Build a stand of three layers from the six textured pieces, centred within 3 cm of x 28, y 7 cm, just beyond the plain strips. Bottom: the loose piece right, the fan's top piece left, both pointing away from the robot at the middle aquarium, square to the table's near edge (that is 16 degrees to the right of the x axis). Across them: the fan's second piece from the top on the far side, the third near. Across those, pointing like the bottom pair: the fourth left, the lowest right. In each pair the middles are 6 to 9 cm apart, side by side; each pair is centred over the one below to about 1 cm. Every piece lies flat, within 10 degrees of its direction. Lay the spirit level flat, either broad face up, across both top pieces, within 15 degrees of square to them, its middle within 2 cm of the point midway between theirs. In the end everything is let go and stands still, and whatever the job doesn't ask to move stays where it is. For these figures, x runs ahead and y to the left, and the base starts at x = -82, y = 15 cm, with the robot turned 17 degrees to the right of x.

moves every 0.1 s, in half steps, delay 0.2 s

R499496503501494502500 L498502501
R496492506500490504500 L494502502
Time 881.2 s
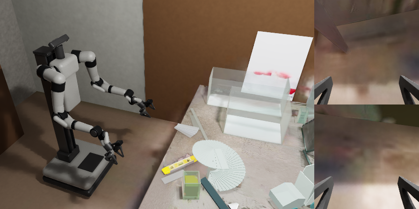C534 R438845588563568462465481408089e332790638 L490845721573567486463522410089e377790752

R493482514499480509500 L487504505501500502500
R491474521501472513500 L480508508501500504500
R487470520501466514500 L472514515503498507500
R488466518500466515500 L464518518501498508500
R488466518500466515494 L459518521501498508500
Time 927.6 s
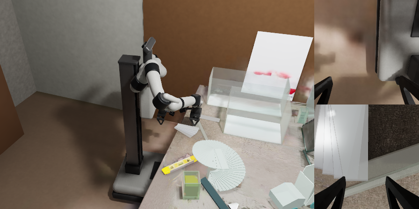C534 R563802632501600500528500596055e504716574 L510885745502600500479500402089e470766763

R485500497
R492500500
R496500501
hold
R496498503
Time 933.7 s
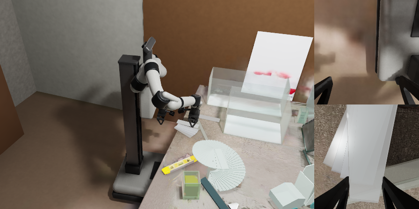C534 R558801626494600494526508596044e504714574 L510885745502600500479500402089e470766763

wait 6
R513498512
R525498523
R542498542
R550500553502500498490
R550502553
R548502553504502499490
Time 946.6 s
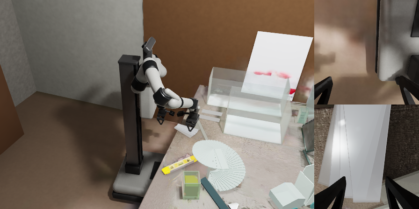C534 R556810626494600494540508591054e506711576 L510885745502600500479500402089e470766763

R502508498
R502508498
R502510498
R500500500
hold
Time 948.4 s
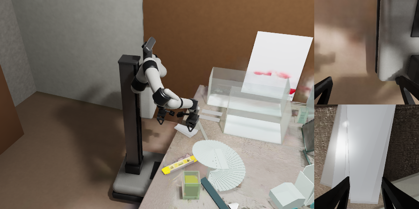C534 R556809624494600495540507591043e504710576 L510885745502600500479500402089e470766763

R504454497
R507470496
R505486497
R502494498
R502494500
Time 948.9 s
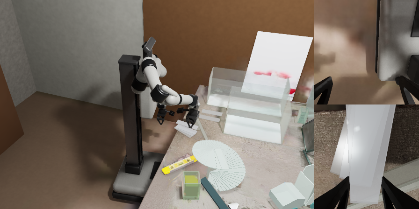C534 R556802624495600495540507592043e502705575 L510885745502600500479500402089e470766763

R502496500
R502496500
R502494500
R502496500
R502496500
R502496500
R502496500
R502494500
R502496500
R502496500
R502496500
R502496500
R502496500
R502496500
R502496500
R502496500
R502496500
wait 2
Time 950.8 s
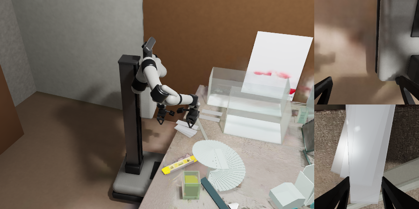C534 R556801624494600494540507592043e502705575 L510885745502600500479500402089e470766763

hold
R503498504500506500490
R508498509500510500490
R520500516500522498490
R527500521500530498490
R529500529502534498490
R527502529502536498490
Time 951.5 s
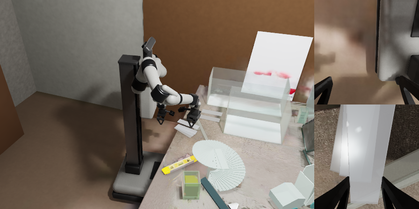C534 R559801625494600494550508586043e503706576 L510885745502600500479500402089e470766763

R527504529500536498490
R527504531500536498490
R527502533502536498490
R525502532502536500490
R527504529502538500490
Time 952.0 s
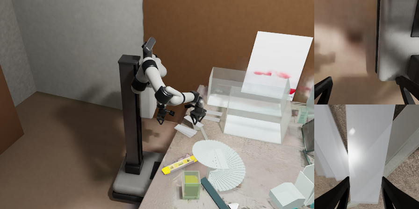C534 R566801631496600496575506566043e508709578 L510885745502600500479500402089e470766763

R527504531502538498490
R527504529500538498490
R529504529500538500490
R529504529502536500490
R527504529502536498490
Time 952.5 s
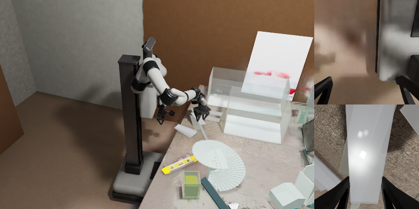C534 R574800638497600498593504538043e516715582 L510885745502600500479500402089e470766763

R526506527500538498490
R529504529500538498490
R543504540502534498490
R553504550502532498490
R535504538502520498490
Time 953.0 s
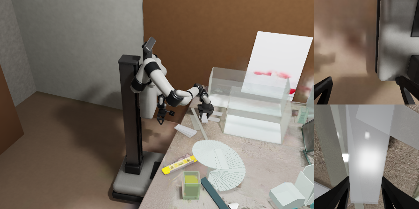C534 R583800645498600498600502503043e525722590 L510885745502600500479500402089e470766763

R531502539502514500490
R543504540500518500490
R557502549500520498490
R531500540500510500490
R527510533500510500490
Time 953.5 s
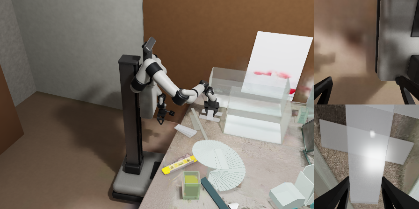C534 R593801653499600499599501486043e533726600 L510885745502600500479500402089e470766763

R532520526500516498490
R536522527500516498490
R527518531500510498490
R518520519499508496490
R508522507497508496490
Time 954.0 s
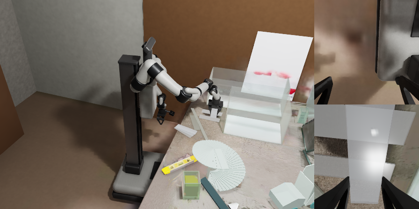C534 R602804662498600500597502476043e539731612 L510885745502600500479500402089e470766763

R502524498498508498490
R505520497498506498490
R506518499498506498490
R506516499
R502516500
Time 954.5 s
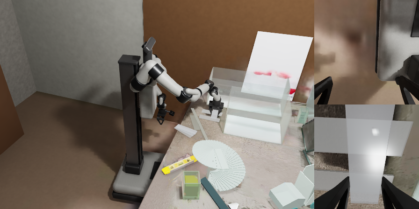C534 R603809663498600500596502471043e539734616 L510885745502600500479500402089e470766763

R504514497
R504510497499502496514
R504504497499500496514
R504502497498500498513
R504500497
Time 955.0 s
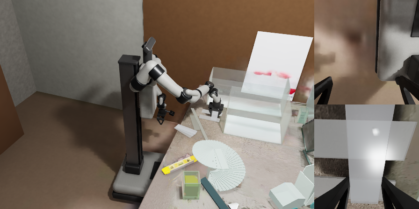C534 R603811664499600500596501471051e539736617 L510885745502600500479500402089e470766763

R504500497
hold
hold
hold
R501502496
hold
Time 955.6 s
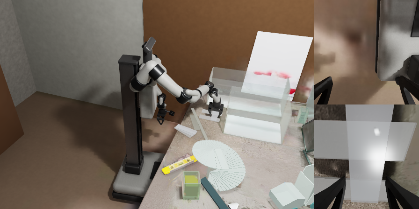C534 R603811663499600500595501470054e539735617 L510885745502600500479500402089e470766763

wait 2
R500484498
R500466498
R485452489500492500500
R470448474500484500500
R455474458498476502500
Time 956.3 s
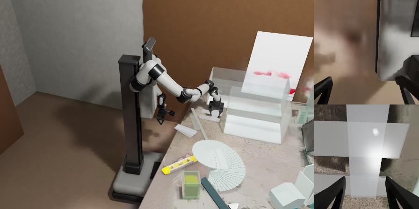C534 R603805664501600500596499473054e538733614 L510885745502600500479500402089e470766763

R452494449498468500500
R447506450498464502500
R447506450498464502500
R449500451500464502500
R449500453500464500500
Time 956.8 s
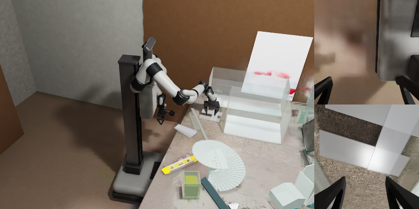C534 R592802655500600500600500499054e532727600 L510885745502600500479500402089e470766763

R451502451498466500500
R451502453498464500500
R456500454500464498500
R455500452500464498500
R453500453498464498500
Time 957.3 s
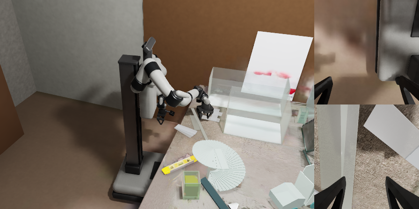C534 R579803645499600500595501532054e521720586 L510885745502600500479500402089e470766763

R453498453498464498500
R454498456500464498500
R454500455500464498500
R455500458500466500500
R462498463500472500500
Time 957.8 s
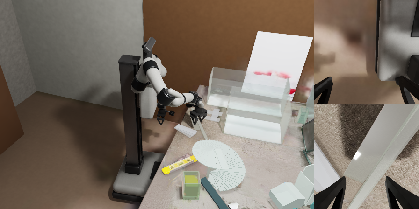C534 R566804633500600499577500564054e509711578 L510885745502600500479500402089e470766763

R472498473500478498500
R475498481500482500500
R479498486502484500500
R483498487502486498500
R483500487500490500500
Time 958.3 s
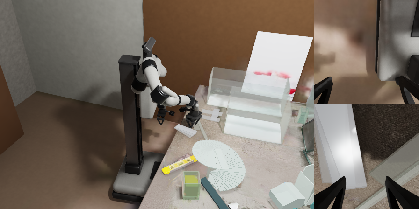C534 R559804627500600499562500578054e501707575 L510885745502600500479500402089e470766763

R484498491500490500500
R491498494500492500500
R489498494500492500500
R488498492500492500500
R488498492502494500500
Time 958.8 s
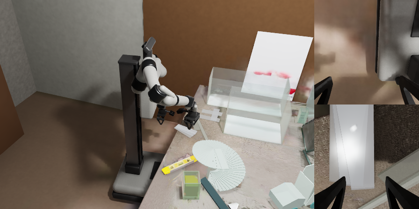C534 R556804624500600499556501583054e499705574 L510885745502600500479500402089e470766763

R493498497
hold
hold
hold
R496500503
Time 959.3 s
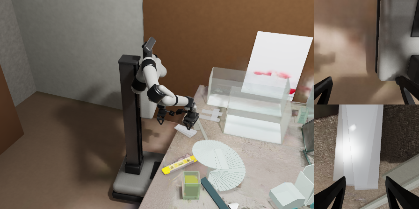C534 R555804623501600500554500584054e497704574 L510885745502600500479500402089e470766763

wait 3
R504502499
R508508498
R508508498
R508508498
R510510498500498502500
R512510498
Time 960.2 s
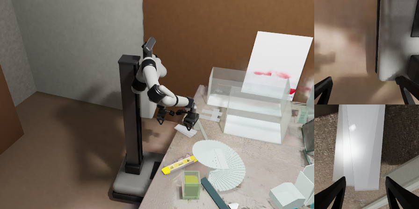C534 R555805623501600499554500584054e498705574 L510885745502600500479500402089e470766763

R512510498
R510510500
R510508498
R508508498
R506512499
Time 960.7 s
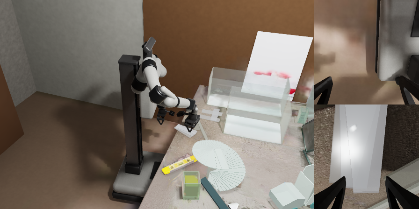C534 R557808622500600499553501585054e500707575 L510885745502600500479500402089e470766763

R504514497
R504512497
R502510498
R502508500
R500508500
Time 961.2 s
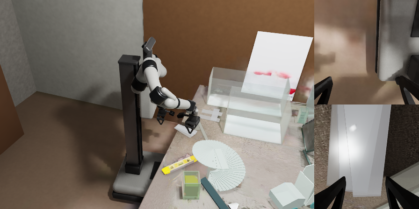C534 R557810621500600499553501585054e501708575 L510885745502600500479500402089e470766763

R500508500
R502508500
R500500500
hold
hold
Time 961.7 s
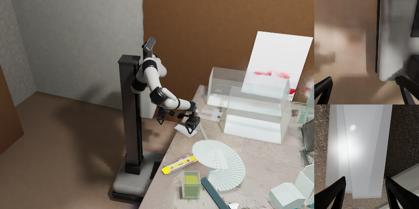C534 R557811621500600499552500585055e501708575 L510885745502600500479500402089e470766763

hold
R500502498500500500493
R497502495500500500493
R495502495500500500488
R495502495500500500492
R495504495500500500460
R495504495500500502460
R493496497500500502460
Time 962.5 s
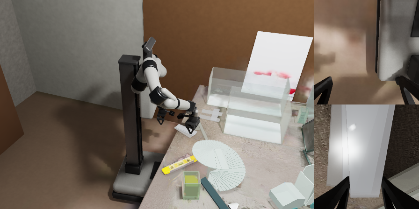C534 R557811620501600500553500585042e500708574 L510885745502600500479500402089e470766763

R494488499500500502460
R495472497498500500460
R498458500
R500452498
R501456496
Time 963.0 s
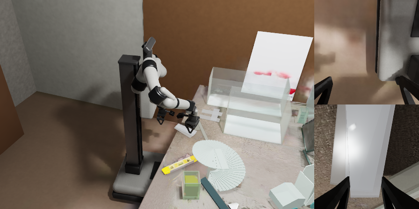C534 R556808620501600500552500585042e499707574 L510885745502600500479500402089e470766763

R502472498
R504486499
R502494500
R502494500
R502494500
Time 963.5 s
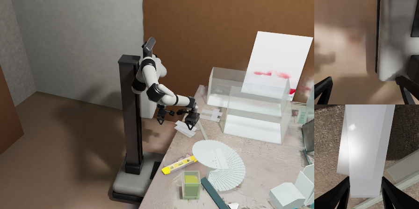C534 R556802620501600499552500585042e497703574 L510885745502600500479500402089e470766763

R502494500
R500494500
R502494500
R502496500
R502496500
R502496500
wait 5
R504498507500506500490
R509498514500512500490
R520498528502524500490
R527500543502530500490
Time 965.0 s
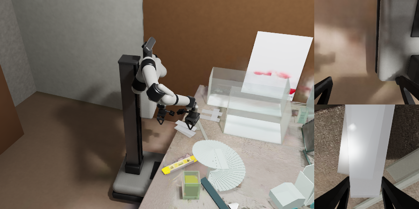C534 R557802620500600499556501583042e498703575 L510885745502600500479500402089e470766763

R529502551502534500490
R526504556502536502490
R528502555500538502490
R530500555500538502490
R528502557502536502490
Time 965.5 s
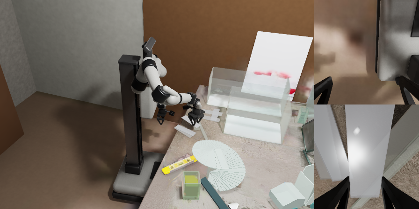C534 R565801631501600499579500561042e506708577 L510885745502600500479500402089e470766763

R528504555502536500490
R528504555500538502490
R530504553500538502490
R530502553502538500490
R528504553502538502490
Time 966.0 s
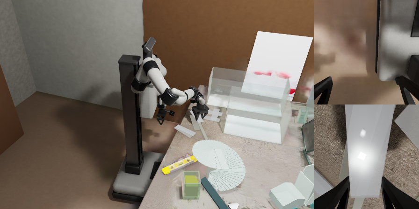C534 R573801642500600499594500534042e517715583 L510885745502600500479500402089e470766763

R528504553500538502490
R530502555500538500490
R526506558502536502490
R526510554502536502490
R515510534500522502490
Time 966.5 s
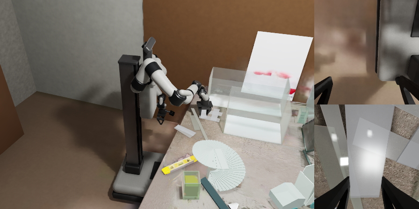C534 R581800654500600499600500501042e528724594 L510885745502600500479500402089e470766763

R507518525500518500490
R510526516500524500490
R509530514500524500490
R503518514500512500490
R503516505500510498490
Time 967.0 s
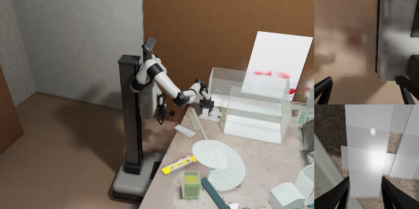C534 R585805662498600500597502477042e534732604 L510885745502600500479500402089e470766763

R504516499499512496490
R503520495498512498490
R502514498498508498490
R506512499
R504514499
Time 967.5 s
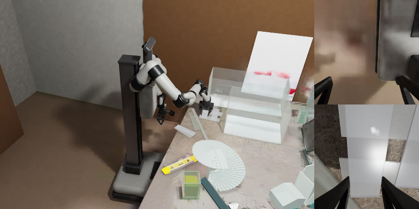C534 R585809663498600501596502470042e534737607 L510885745502600500479500402089e470766763

R504514497
R504508497500502498514
R504504497500502498514
R505502497499500496513e502492502
R504502497497500496505e502492502
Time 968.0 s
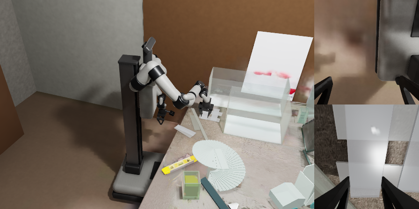C534 R585811663498600501595502469051e534738607 L510885745502600500479500402089e470766763

R501500496
R501500496
R499502496
R499502496
R499502496
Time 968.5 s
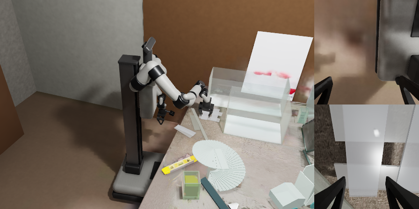C534 R586811663500600501595501469055e534738607 L510885745502600500479500402089e470766763

R499502496
R499502496
hold
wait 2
R500488498
R500474500
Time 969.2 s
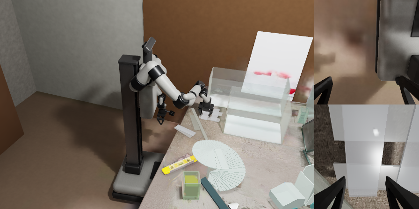C534 R586811663500600500595500469055e535737608 L510885745502600500479500402089e470766763

R528462496
R551458498500502500500
R556474496
R544486505504502499500
R530498506
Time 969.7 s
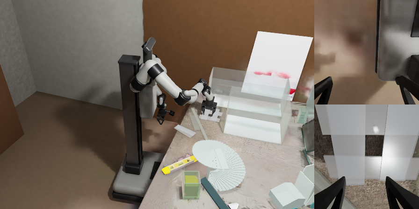C534 R594804661500600498594499467055e537732609 L510885745502600500479500402089e470766763

R525500503
R521500504e508486517
R520498506502500500500e507484515
R519494504
R516496507
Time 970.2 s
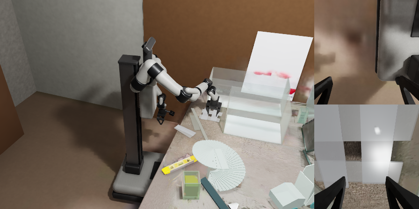C534 R598805660499600499594501466055e539730613 L510885745502600500479500402089e470766763

R515498505
R515496503502500500500
R509494506
R506494507
R503496505
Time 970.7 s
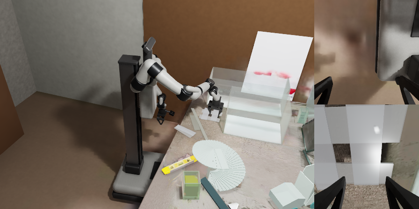C534 R602805660499600499594500465055e540729615 L510885745502600500479500402089e470766763

R503496505
R503496504
R503496505
R503496505
R503496504
R503496504
R503496504
R503496505
R503496505
R502496502
R503496504
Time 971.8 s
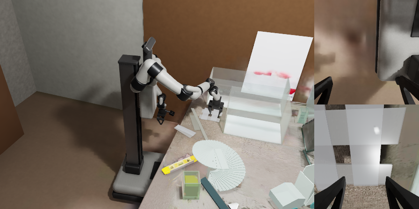C534 R602805661499600499594500465055e540729615 L510885745502600500479500402089e470766763

R503498504
R502496502
R501496504
R501496504
R503496504
R502496502
R501496504
R501496504
R501496504
R501496504
R502496502
R502502500
R500508500
R500508502
R500512502
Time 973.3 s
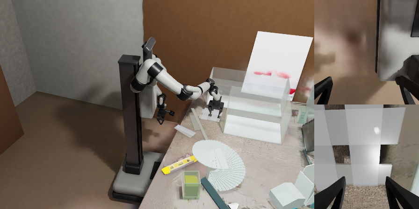C534 R602805661499600499594500466055e540729616 L510885745502600500479500402089e470766763

R502516500
R502514500
R500512502
R502512502
R502514502
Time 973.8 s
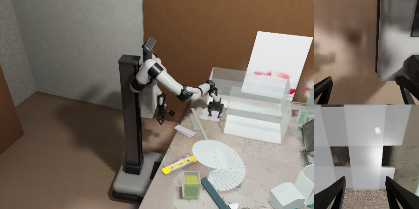C534 R602808660499600499594501465055e540731616 L510885745502600500479500402089e470766763

R502514502
R503512504
R503510504
R503506504
R503506504
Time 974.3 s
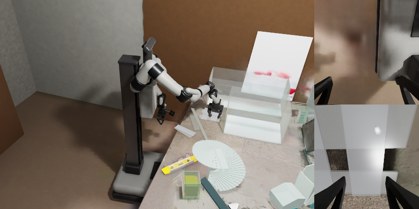C534 R601811660499600499594501465055e539732616 L510885745502600500479500402089e470766763

R503508504
R502510502
R500512502
R498512500
R500500500
